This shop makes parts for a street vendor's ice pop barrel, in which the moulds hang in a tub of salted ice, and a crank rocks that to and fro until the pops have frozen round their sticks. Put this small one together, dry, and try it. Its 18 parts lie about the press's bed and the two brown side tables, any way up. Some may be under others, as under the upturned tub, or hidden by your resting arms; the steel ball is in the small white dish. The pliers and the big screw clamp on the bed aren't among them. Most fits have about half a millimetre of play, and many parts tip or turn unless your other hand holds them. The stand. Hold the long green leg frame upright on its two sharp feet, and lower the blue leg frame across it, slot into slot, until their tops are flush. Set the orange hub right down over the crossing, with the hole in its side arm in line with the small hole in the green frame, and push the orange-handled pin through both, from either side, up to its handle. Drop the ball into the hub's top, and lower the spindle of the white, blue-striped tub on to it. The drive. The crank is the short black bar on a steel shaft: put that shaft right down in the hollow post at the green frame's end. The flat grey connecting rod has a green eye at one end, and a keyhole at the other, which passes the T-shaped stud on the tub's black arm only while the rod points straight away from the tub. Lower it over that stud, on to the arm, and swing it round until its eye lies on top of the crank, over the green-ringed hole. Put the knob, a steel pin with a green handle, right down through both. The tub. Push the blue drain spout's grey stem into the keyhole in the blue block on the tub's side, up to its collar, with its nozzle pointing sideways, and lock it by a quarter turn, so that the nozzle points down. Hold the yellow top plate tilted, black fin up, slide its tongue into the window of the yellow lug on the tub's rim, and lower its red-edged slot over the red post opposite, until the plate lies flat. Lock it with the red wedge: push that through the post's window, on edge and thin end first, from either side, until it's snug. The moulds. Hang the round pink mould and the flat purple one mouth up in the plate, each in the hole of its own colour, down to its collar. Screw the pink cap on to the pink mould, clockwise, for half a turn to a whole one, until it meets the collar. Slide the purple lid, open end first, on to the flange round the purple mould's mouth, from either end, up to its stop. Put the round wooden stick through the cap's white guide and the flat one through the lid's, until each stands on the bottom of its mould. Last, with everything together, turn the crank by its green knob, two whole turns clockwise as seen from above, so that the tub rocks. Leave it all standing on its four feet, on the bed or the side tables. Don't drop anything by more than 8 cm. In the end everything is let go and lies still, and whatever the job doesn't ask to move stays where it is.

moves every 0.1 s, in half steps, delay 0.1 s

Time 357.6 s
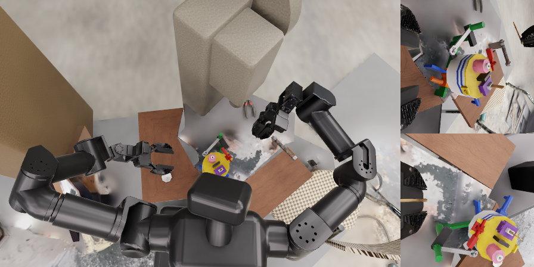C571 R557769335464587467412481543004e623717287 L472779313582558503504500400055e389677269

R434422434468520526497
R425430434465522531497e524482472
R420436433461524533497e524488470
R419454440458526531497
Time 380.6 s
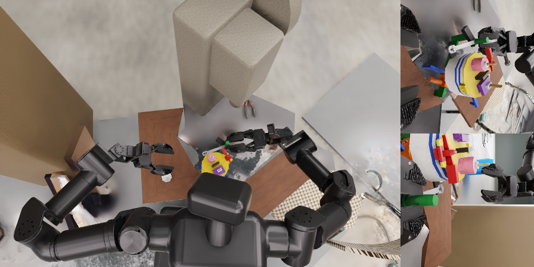C571 R528792334402517488488500599017e620747270 L473779312582557503503501400055e380717239

R467500493
R468500505
R468500512
R476500523
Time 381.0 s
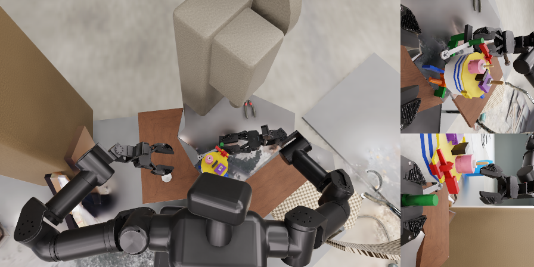C571 R521792332402516487487500599017e619748271 L473779312582557503503501400055e380717239

R483500532e476514514
R491500536e476514514
R500500541
R510500540
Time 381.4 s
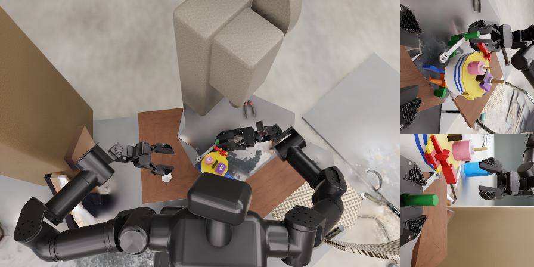C571 R517792336402516486486501599017e614750274 L473779312582557503503501400055e380717239

R518500542
R526500539
R530500532
R533502523
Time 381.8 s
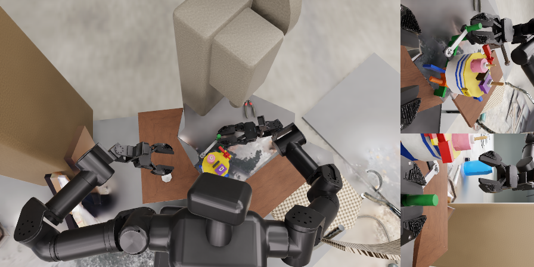C571 R520792343402516487487500599017e611751277 L473779312582557503503501400055e380717239

R535502515
R536500506
R536500497
R535502487
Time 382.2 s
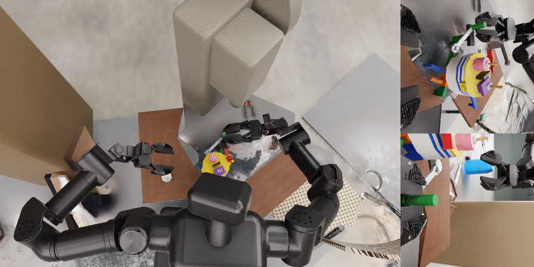C571 R526792345402516488487500599017e612750277 L473779312582557503503501400055e380717239

R525500479
R518500471
R511500467
R500500463
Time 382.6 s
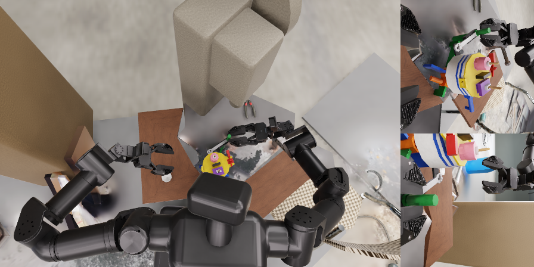C571 R531792341402517488488500599017e616749274 L473779312582557503503501400055e380717239

R492500464
R484500466
R479500468
R472500476
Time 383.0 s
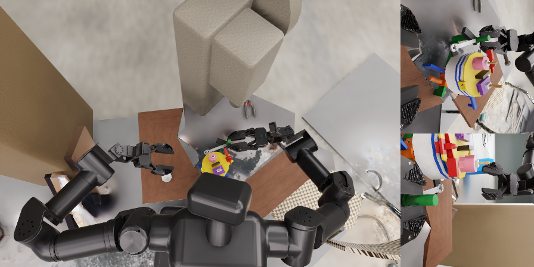C571 R530792335402517488488500599017e619748270 L473779312582557503503501400055e380717239

R469500481
R466502491
R467502498e488514500
R468500508e483516506
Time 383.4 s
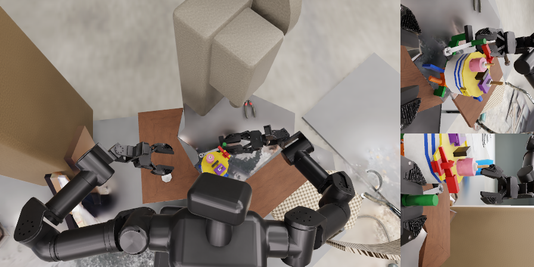C571 R524792332402517488487500599017e619749269 L473779312582557503503501400055e380717239

R473500517
R479500525
R484500533
R494500536
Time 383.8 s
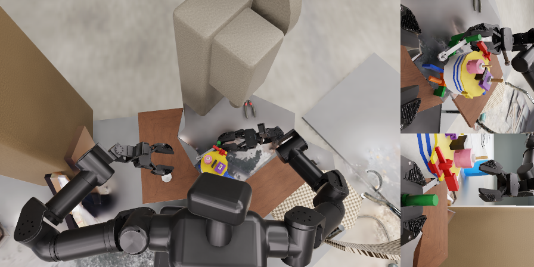C571 R519792335402516487487501599017e615751272 L473779312582557503503501400055e380717239

R501500539
R512500541
R519500540
R526500532
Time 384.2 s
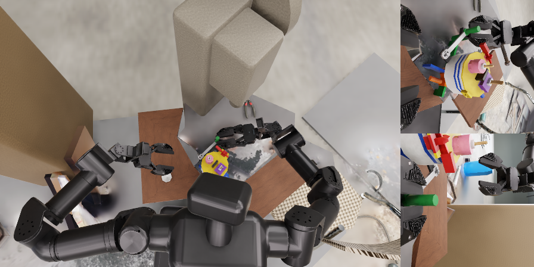C571 R518792340402516486486501599017e612752275 L473779312582557503503501400055e380717239

R527500526
R523500520
R520502513
R518502508
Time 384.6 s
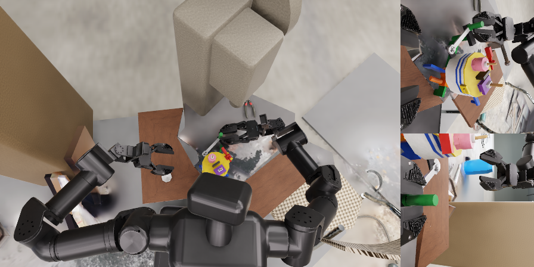C571 R522792344402516487487500599017e610752277 L473779312582557503503501400055e380717239

R519502506
R520502504
R520502502
R513502501
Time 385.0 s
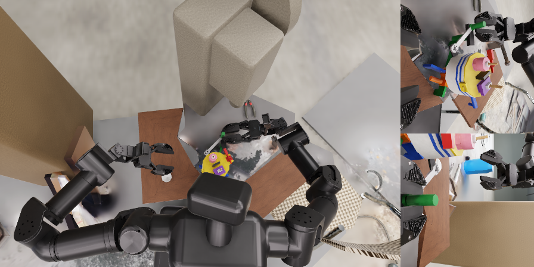C571 R524792345402516487487500599017e611751277 L473779312582557503503501400055e380717239

R509504500
R504504500
R504502500
R504502500
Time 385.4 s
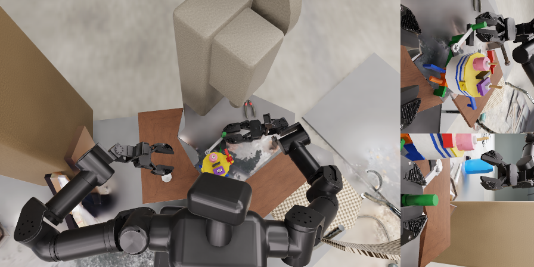C571 R525792345402516488487500599017e611751277 L473779312582557503503501400055e380717239

R504502500
R504502500
R504502500
R504502500
R504502500
R503502499
R503502499
R503502499499500497517
R502502501499500497517
R502502501500500500515
R498492504501500503507
R498494504
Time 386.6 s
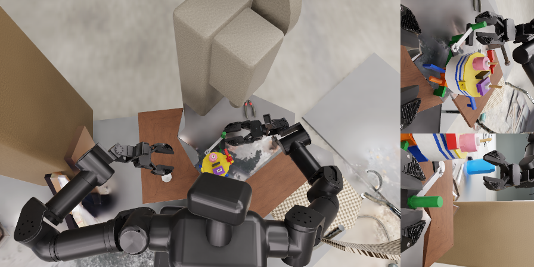C571 R526794344402518487487501599031e611751277 L473779312582557503503501400055e380717239

R498494504
R498494504
R499496502
R516494504
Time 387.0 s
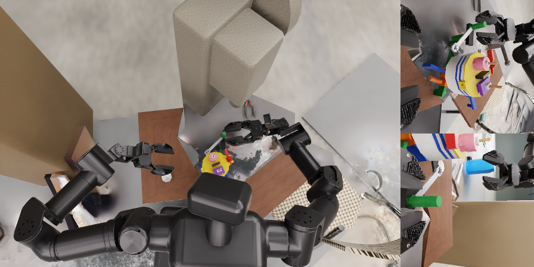C571 R526793345402517487487501599032e611751277 L473779312582557503503501400055e380717239

R529494505
R533496507
R527498505
R523496504
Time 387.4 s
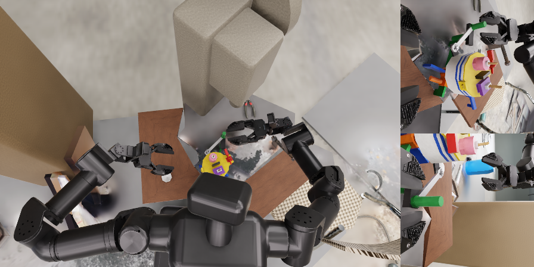C571 R530792345402517487487501599032e612750277 L473779312582557503503501400055e380717239

R522496505
R520498504
R519498503
R519498503
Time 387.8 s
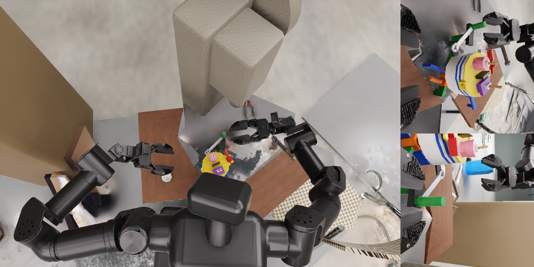C571 R533791345402517487487501599032e613750277 L473779312582557503503501400055e380717239

R518498505
R511500504
R508500502
R504500500
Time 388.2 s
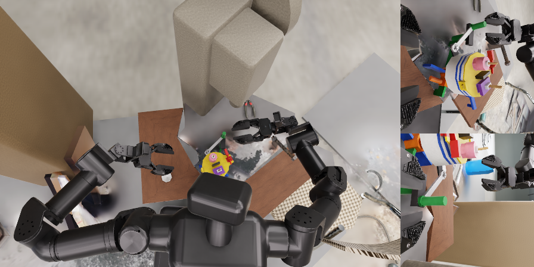C571 R536791346402517487487501599032e613749277 L473779312582557503503501400055e380717239

hold
hold
hold
hold
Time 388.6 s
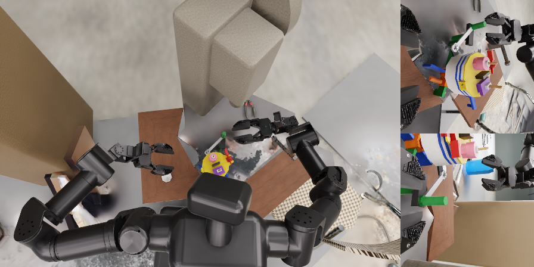C571 R536791346402517487487501599032e613749277 L473779312582557503503501400055e380717239

hold
hold
hold
hold
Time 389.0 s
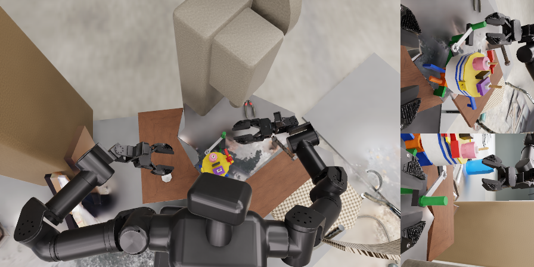C571 R536791346402517487487501599032e613749277 L473779312582557503503501400055e380717239

hold
hold
hold
hold
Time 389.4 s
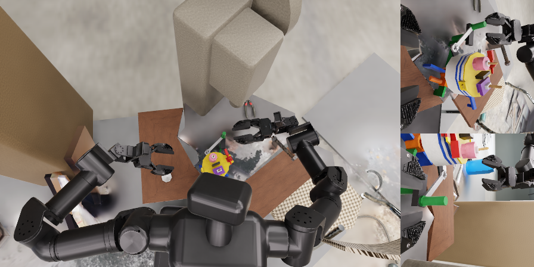C571 R536791346402517487487501599032e613749277 L473779312582557503503501400055e380717239

done
